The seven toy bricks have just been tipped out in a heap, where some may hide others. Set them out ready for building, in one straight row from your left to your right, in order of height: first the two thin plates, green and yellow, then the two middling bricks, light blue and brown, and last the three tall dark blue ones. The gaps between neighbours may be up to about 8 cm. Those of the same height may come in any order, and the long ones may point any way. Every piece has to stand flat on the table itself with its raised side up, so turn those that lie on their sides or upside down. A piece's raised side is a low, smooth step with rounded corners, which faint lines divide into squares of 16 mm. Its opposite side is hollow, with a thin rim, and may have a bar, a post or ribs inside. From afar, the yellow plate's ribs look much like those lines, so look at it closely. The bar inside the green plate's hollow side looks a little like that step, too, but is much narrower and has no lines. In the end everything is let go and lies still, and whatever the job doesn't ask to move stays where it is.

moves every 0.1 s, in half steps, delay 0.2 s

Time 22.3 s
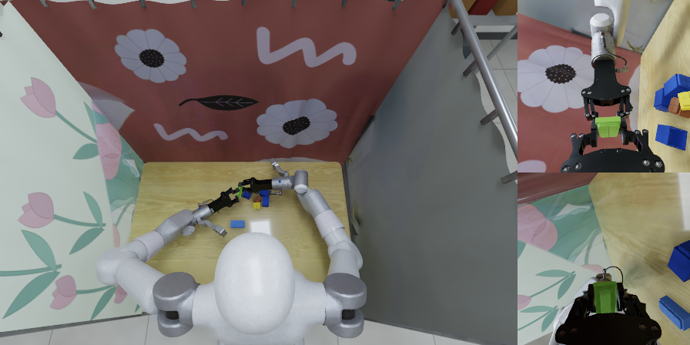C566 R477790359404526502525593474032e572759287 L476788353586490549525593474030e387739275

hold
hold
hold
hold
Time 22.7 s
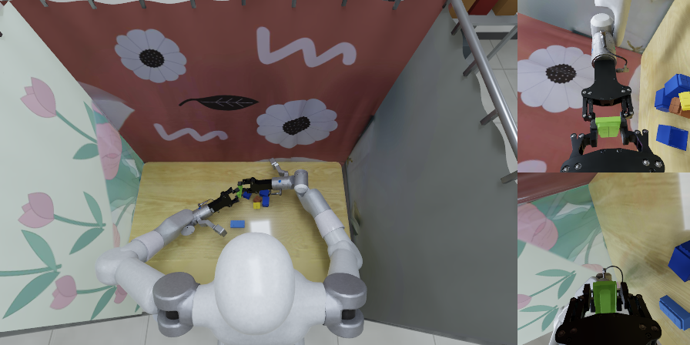C566 R476790359404526502525593474042e572759287 L475788353586490550525593474030e387738275

R510498500 L489506494500500510490
R518496499 L480510488503502521490
R535492500 L457518477506504537490
R542490501 L442524468508504552490
R540492503 L431526466508504560490
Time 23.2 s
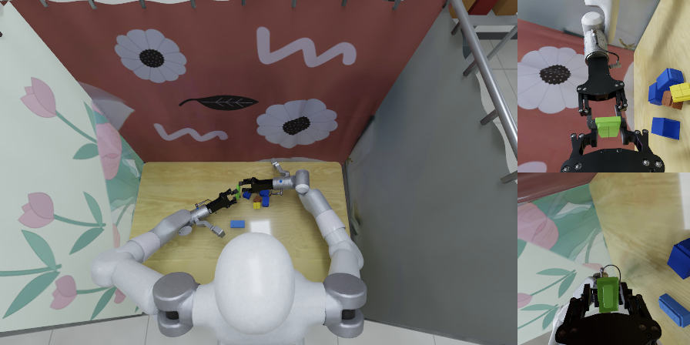C566 R479789359403526501525593474042e573758286 L472791350588502548511596476030e383733272

R534494502 L429522464510506562490
R520496501e526486504 L427522463510506562490
R510500502e519486507 L429524464510506562490
R506502501 L429524464510506561490
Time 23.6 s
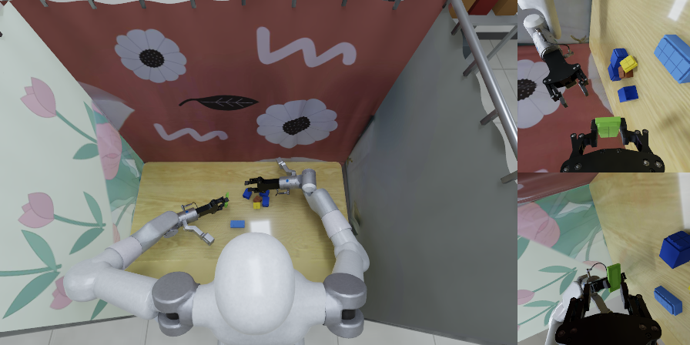C566 R485787359403525502524593474042e577757286 L457798343580539546466592482030e375720262

R504498503 L431522464510506561490
L429524462510504562490
L431522462510504562490
L432524460508506562490
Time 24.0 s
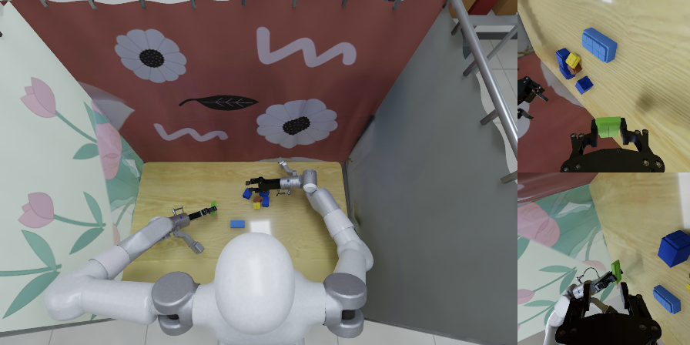C566 R485787359403526501525593474042e579756286 L442804335557568546427567490030e371711253

L433524462508506560490
Re511490506 L435524463508506560490
Re511488508 L436528459508506560490
L451538465506506548490
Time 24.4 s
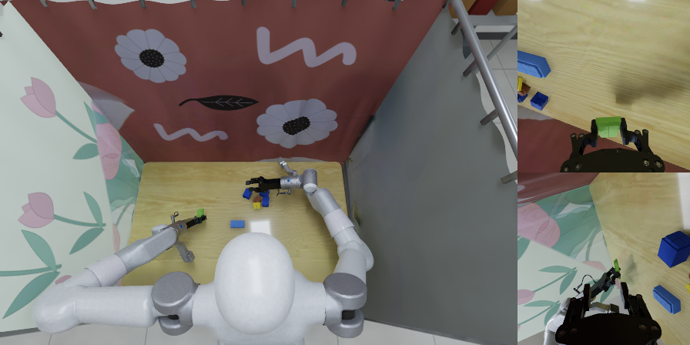C566 R485787359403526502525593474042e580756286 L427809328522584550404527497030e370707249

L466548472502504535490
L484548487501502518490
L497546495
L500532498
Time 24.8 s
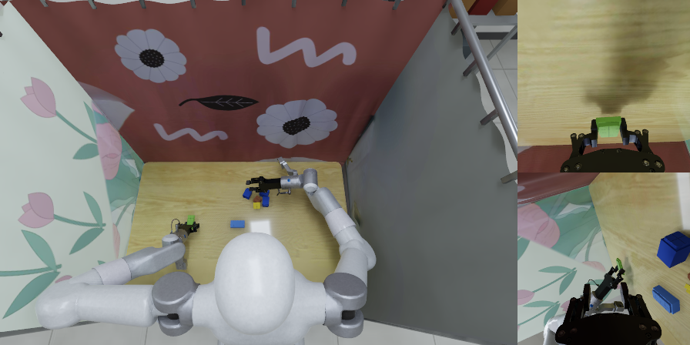C566 R486787360404526502525593474042e581755287 L418817324501585553400501500030e371710250

L501518496
L500508498
L500504498
hold
